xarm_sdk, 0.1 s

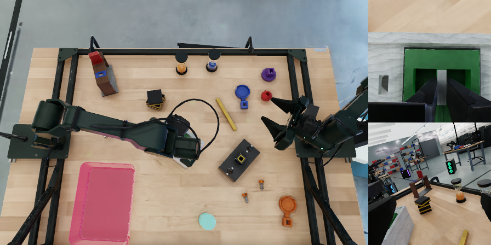R 49 -260 205, 54 84 4, 82 -51 -28, 80. L -15 20 91, 31 -21 -93, -60 -80 -2, 8. Camera -226 -8 932, 31 0 -95, 0 -100 -1
right.set_servo_cartesian([48.6, -260.3, 204.7, -82.1, -73.6, -40.1])
right.set_gripper_position(850)
left.set_servo_cartesian([-15.4, 20.1, 91.5, -178.8, -22.2, -37.3])
left.set_gripper_position(86)

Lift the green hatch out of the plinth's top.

left.set_servo_cartesian([-15.4, 20.2, 104.5, -178.9, -22.2, -37.3])
left.set_gripper_position(0)
